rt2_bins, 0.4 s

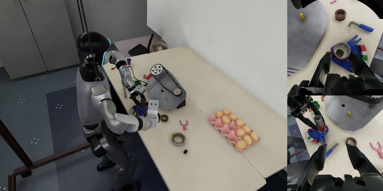R 246 -164 77, 39 72 -58, 87 -49 -1, 47. L 244 -26 34, 37 -57 -73, -85 -52 -3, 42. Camera -68 -805 863, 28 68 -67, 93 -38 0

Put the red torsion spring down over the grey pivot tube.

0 128 128 128 128 128 128 104 128 128 125 128 127 128 255
